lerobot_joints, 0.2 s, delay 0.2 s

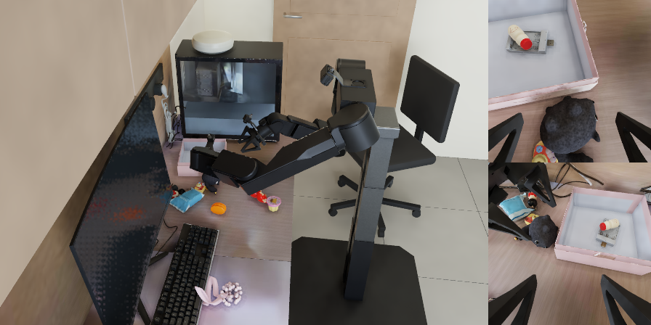R joints -2 14 15 -119 -15 -2 61, 407 -141 126, 77 27 -57, 32 -95 0, 69. L joints 62 -11 -69 46 45 -60 -32, 517 -39 82, -5 -65 -76, -100 7 1, 99. Camera 169 1561 1217, 11 -82 -56, -99 -13 0
{"right_j1.pos": -1.6, "right_j2.pos": 14.0, "right_j3.pos": 14.7, "right_j4.pos": -118.9, "right_j5.pos": -14.7, "right_j6.pos": -2.4, "right_j7.pos": 61.0, "right_grip.pos": 69, "left_j1.pos": 61.6, "left_j2.pos": -10.8, "left_j3.pos": -68.6, "left_j4.pos": 46.2, "left_j5.pos": 44.9, "left_j6.pos": -60.3, "left_j7.pos": -32.2, "left_grip.pos": 99}

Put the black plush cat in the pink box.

{"right_j1.pos": -1.6, "right_j2.pos": 14.0, "right_j3.pos": 14.7, "right_j4.pos": -118.9, "right_j5.pos": -14.7, "right_j6.pos": -2.4, "right_j7.pos": 61.0, "right_grip.pos": 70, "left_j1.pos": 61.3, "left_j2.pos": -10.4, "left_j3.pos": -69.2, "left_j4.pos": 44.2, "left_j5.pos": 41.7, "left_j6.pos": -61.0, "left_j7.pos": -28.6, "left_grip.pos": 100}
